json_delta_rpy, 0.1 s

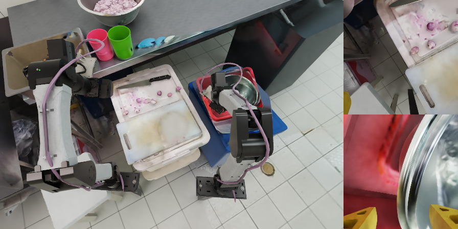R 383 -251 61, 37 -32 -87, 66 -57 49, 45. L 270 275 298, 45 0 -89, 0 -100 0, 94. Camera -100 -28 840, 46 3 -88, 6 -100 0

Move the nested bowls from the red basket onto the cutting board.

{"right": {"position": {"x": 2.8, "y": -2.2, "z": -5.3}, "grip": 0.46}}
